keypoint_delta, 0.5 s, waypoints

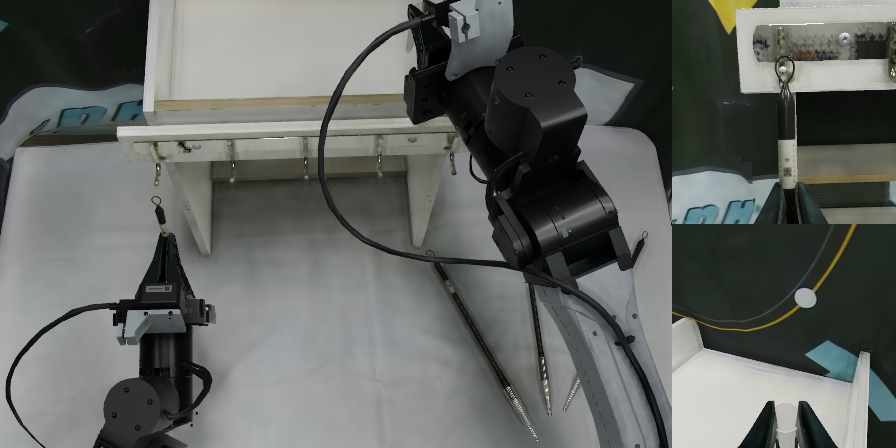R 80 572 452, -39 11 92, 92 0 39, 12. L -189 792 312, -3 -25 97, 100 1 4, 7. Camera 1058, 0 92 39, 100 0 0

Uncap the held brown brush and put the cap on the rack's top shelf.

R497533507516549495494549485 L499502511491500500505500500
